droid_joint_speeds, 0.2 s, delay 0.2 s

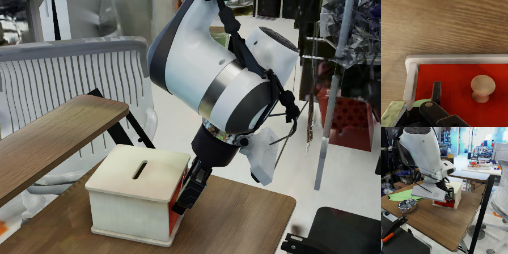R joints -28 38 17 -121 79 179 -109, 572 -151 58, 41 10 -91, -23 97 0, 72. Camera 258 426 571, 40 -78 -48, -89 -46 0

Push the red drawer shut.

[0.61, -0.51, -0.69, -0.44, -1.26, -0.31, 1.46, 0.00]
